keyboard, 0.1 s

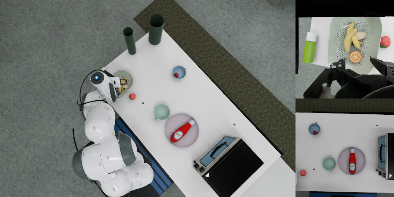R -247 1201 211, 1 100 1, 80 0 -60, 76. Camera 1299, 0 99 13, 100 0 0

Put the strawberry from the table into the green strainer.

> d7 r4 s1 e4 x1
